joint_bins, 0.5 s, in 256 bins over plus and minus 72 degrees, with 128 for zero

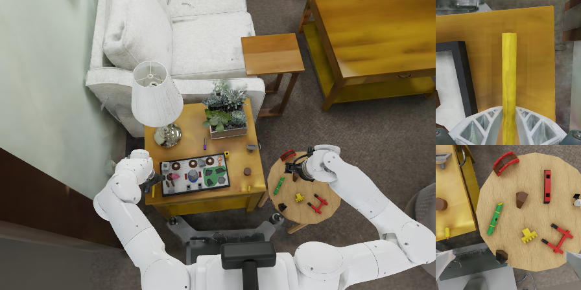R joints -42 -11 47 -125 167 37 -89, 350 -297 316, 20 -5 -98, -24 -97 0, 108. L joints 0 -55 66 -61 44 -37 1, 446 355 37, 0 1 -100, 4 100 1, 10. Camera 17 59 1433, 40 -2 -92, -7 -100 -1

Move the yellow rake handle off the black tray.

128 128 128 128 128 128 128 254 132 126 127 132 128 129 130 0
